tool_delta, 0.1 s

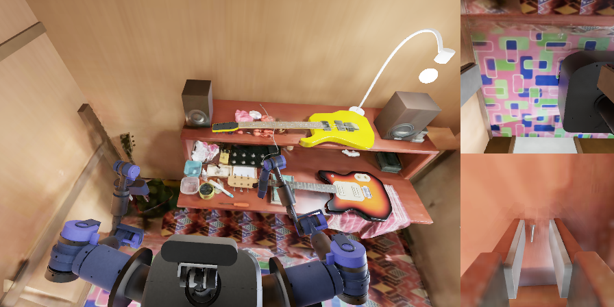R 210 1198 656, 0 100 0, 18 0 98, 18. L -506 1117 570, 0 100 -3, 100 0 -6, 90. Camera 1220, 1 77 63, 100 -2 0

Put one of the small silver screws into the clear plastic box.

R500500502501499499499 L500503501500500500500
